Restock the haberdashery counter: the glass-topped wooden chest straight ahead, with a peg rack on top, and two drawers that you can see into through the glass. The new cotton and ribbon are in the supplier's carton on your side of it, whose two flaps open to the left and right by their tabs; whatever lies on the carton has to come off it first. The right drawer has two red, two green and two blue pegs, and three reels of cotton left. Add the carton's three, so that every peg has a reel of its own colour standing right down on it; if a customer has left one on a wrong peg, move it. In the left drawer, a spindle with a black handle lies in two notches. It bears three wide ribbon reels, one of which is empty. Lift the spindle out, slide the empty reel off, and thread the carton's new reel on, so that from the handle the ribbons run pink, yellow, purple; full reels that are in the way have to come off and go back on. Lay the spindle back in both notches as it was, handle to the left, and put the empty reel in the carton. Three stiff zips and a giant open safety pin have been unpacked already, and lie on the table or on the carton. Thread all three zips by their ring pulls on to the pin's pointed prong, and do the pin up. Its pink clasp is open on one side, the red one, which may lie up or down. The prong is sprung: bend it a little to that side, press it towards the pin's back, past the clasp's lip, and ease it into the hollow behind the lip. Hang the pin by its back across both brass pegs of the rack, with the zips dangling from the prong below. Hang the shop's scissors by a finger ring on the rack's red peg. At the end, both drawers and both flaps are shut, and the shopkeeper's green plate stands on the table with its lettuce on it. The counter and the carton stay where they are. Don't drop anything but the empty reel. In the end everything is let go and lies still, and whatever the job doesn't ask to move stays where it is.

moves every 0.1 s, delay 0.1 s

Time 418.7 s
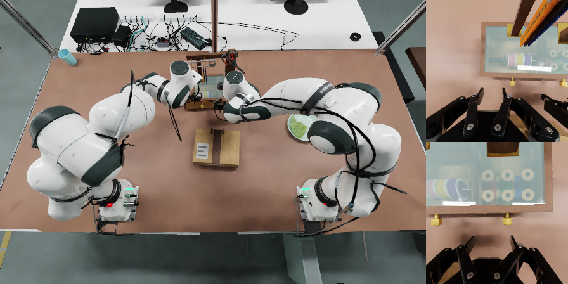C568 R514744393499599514600500508088e585615313 L458725398497597524600501508051e412607288

R485500473496504499500 L467489462496501498500
R484503473495504499500 L465490462495501497500
R481505470494504498500 L466489463496501497500
R485504476496503498500 L472498460494501496500
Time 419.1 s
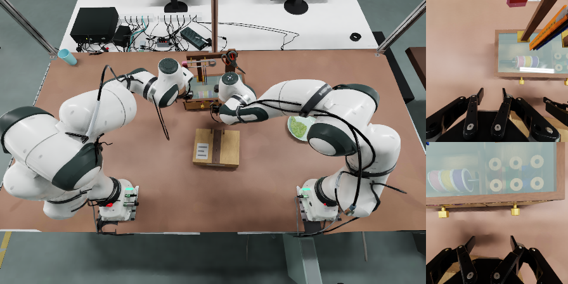C568 R509743387499600510600500506088e584615312 L448716396495596527600503508051e401600284

R491503483498503498500 L486512459491502495500e449484507
R488504480497503499500 L486521457490502496500e472491496
R492503482497503499500 L485522462492502499500
R485503475495504498500 L475511464494502500500
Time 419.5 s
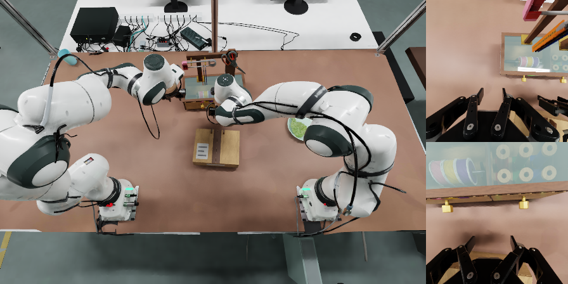C568 R505745384499600507600500505088e582617312 L442711392500597525600498509051e388595284

R486503476496504498500 L474509467495502502500
R483504471496504498500 L468506468497502504500
R482506467496503498500 L466505468497501505500
R484506464497503498500 L469509468497501505500
